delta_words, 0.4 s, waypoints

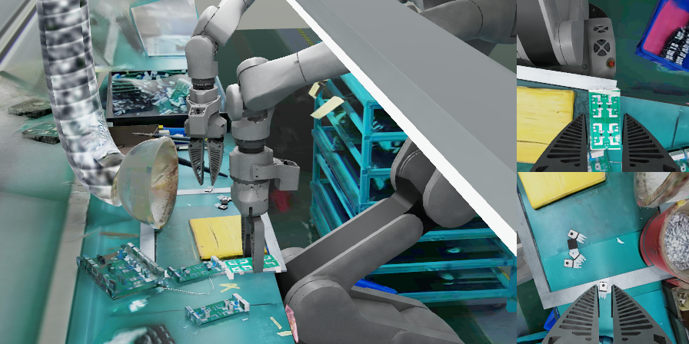R -129 780 1969, 2 100 -1, -99 2 14, 22. L -12 787 1544, 0 100 0, 28 0 -96, 63. Camera 815, 0 36 93, 100 0 0

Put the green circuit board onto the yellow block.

R right 4 down 9 away 3 tipaway 1 cw 7 tipleft 1 close 1 L left 2 down 7 near 1 tipaway 0 close 4
